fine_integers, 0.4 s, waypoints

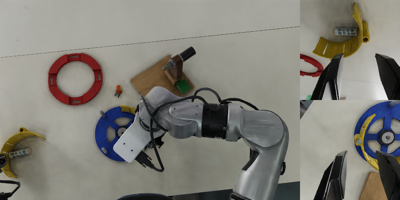R 214 1 101, -19 18 -96, 68 73 0, 33. L 183 333 101, 28 -1 -96, -16 99 -6, 40. Camera 87 -5 919, 26 -2 -97, -6 -100 0
21417,81,10134,-10620,-26852,-1467,3324,18263,33263,10145,-2364,28486,-501,3984

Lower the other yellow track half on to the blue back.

21654,118,10166,-10603,-26815,-1476,3402,17904,33990,9940,-1958,28769,233,3868
